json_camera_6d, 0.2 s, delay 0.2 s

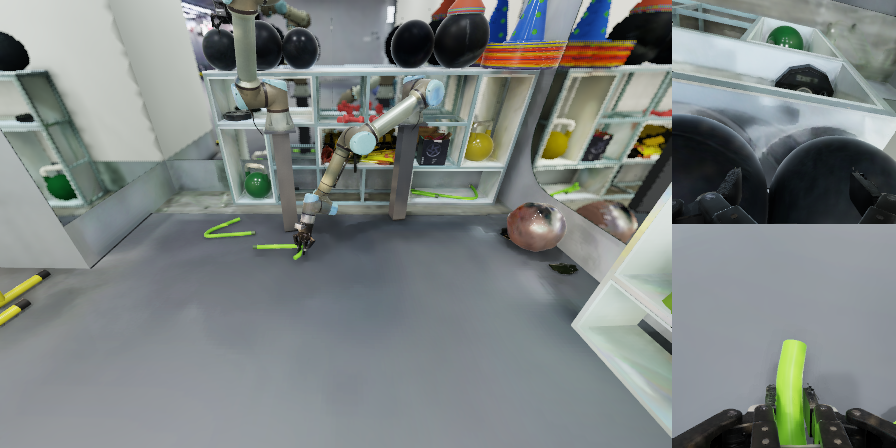R -192 155 1505, -21 97 12, -88 -25 40, 24. L -591 -1045 1510, -9 47 88, -99 9 -15, 88. Camera 971, -1 -84 -54
{"right": {"position": [-0.192, 0.155, 1.505], "rotation": [-0.420, 0.024, -0.907, -0.882, -0.246, 0.402], "gripper": 0.024}, "left": {"position": [-0.591, -1.045, 1.510], "rotation": [0.149, 0.875, -0.460, -0.985, 0.091, -0.146], "gripper": 0.088}}

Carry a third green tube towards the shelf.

{"right": {"position": [-0.195, 0.145, 1.497], "rotation": [-0.418, 0.023, -0.908, -0.883, -0.247, 0.400], "gripper": 0.000}, "left": {"position": [-0.591, -1.045, 1.510], "rotation": [0.149, 0.875, -0.460, -0.985, 0.091, -0.146], "gripper": 0.088}}
